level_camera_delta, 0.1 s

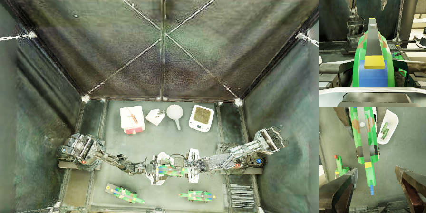R 132 969 122, -35 94 7, 11 -3 99, 61. L 63 1067 111, 99 16 -4, -4 1 -100, 52. Camera 1244, 0 90 43, 100 0 0

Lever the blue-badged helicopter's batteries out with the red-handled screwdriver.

R496488532503513507501 L480499500500500497459
